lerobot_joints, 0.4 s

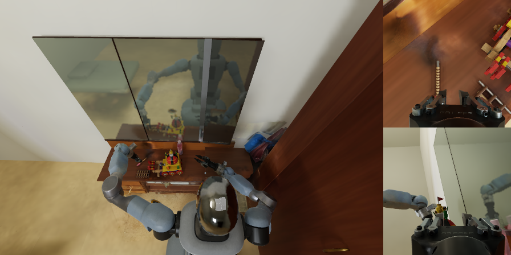R joints -26 59 -31 70 71 26 -49, 516 63 241, 28 91 32, 95 -23 -21, 35. L joints -9 -28 50 -47 -26 23 64, 549 564 96, 23 -19 -96, -68 -73 -2, 24. Camera -124 76 1340, 66 2 -75, 3 -100 0
{"right_j1.pos": -26.4, "right_j2.pos": 58.9, "right_j3.pos": -31.2, "right_j4.pos": 69.9, "right_j5.pos": 70.8, "right_j6.pos": 26.2, "right_j7.pos": -49.5, "right_grip.pos": 34, "left_j1.pos": -8.5, "left_j2.pos": -27.6, "left_j3.pos": 49.7, "left_j4.pos": -46.6, "left_j5.pos": -26.2, "left_j6.pos": 23.3, "left_j7.pos": 63.8, "left_grip.pos": 23}

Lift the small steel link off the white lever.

{"right_j1.pos": -26.4, "right_j2.pos": 58.9, "right_j3.pos": -31.2, "right_j4.pos": 69.9, "right_j5.pos": 70.8, "right_j6.pos": 26.2, "right_j7.pos": -49.5, "right_grip.pos": 35, "left_j1.pos": -20.3, "left_j2.pos": -35.4, "left_j3.pos": 56.0, "left_j4.pos": -49.5, "left_j5.pos": -16.1, "left_j6.pos": 32.2, "left_j7.pos": 78.0, "left_grip.pos": 23}
